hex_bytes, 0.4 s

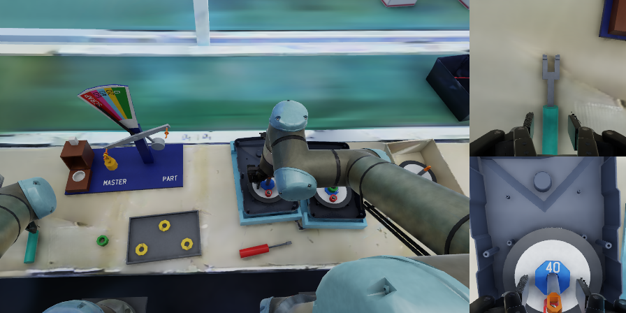R 127 742 367, 0 100 0, 100 0 2, 57. L -531 746 222, 0 100 0, 98 0 22, 43. Camera 799, 3 85 53, 100 -4 0

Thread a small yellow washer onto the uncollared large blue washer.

6B47E75388008127C2803800800800800800800852
